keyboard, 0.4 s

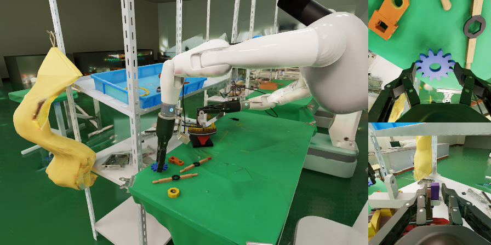R 91 385 1208, -98 8 -15, -15 -1 99, 28. L -109 518 826, -17 99 -1, 17 2 -99, 72. Camera 551, 0 35 94, 100 0 0

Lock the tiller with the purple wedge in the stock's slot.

R> d36 r2 w7 l1 z9 L> d26 r14 w17 i11 q8 l4 x12
